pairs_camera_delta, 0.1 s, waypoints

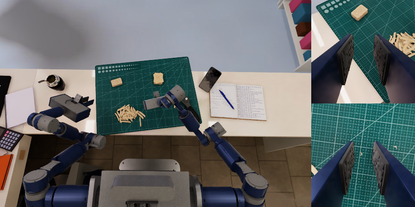R 1 -12 1141, -14 -3 99, 97 -23 12, 21. L -332 -13 1010, 35 -24 91, 86 46 -21, 24. Camera 1127, 2 -34 -94

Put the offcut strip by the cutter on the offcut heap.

R: position x=+115 y=-7 z=+36 rotation rx=-2.8 ry=+8.3 rz=+16.1 grip=+1 | L: position x=+4 y=+1 z=-1 rotation rx=+0.3 ry=+0.4 rz=+0.5 grip=-1
